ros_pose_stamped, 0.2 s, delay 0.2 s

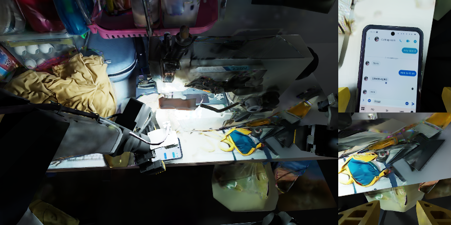R 219 -381 193, 49 -9 -87, -17 -99 0, 37. L 259 8 42, 8 -49 -87, -98 -17 0, 93. Camera 57 2 639, 49 -6 -87, -7 -100 3
right_pose: {position: {x: 0.2195, y: -0.3810, z: 0.1930}, orientation: {x: 0.963, y: -0.082, z: 0.257, w: 0.024}}
right_gripper: {position: 0.0367}
left_pose: {position: {x: 0.2587, y: 0.0078, z: 0.0417}, orientation: {x: 0.740, y: -0.621, z: 0.196, w: 0.166}}
left_gripper: {position: 0.0929}

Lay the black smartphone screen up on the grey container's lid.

right_pose: {position: {x: 0.2194, y: -0.3807, z: 0.1928}, orientation: {x: 0.963, y: -0.082, z: 0.257, w: 0.024}}
right_gripper: {position: 0.0374}
left_pose: {position: {x: 0.2620, y: 0.0080, z: 0.0341}, orientation: {x: 0.739, y: -0.624, z: 0.194, w: 0.167}}
left_gripper: {position: 0.0940}
